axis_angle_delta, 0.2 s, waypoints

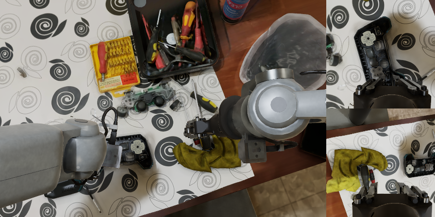R 325 -95 107, 12 32 -94, 20 92 34, 42. L 344 135 19, 0 0 -100, -90 44 0, 16. Camera 231 11 999, 19 -6 -98, -33 -95 0

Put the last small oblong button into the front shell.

right position: 0.0 0.0 0.0; gripper: 4.3
left position: -0.1 0.1 0.1; rotation: 0.89 -0.14 -0.43 0.1; gripper: 1.5
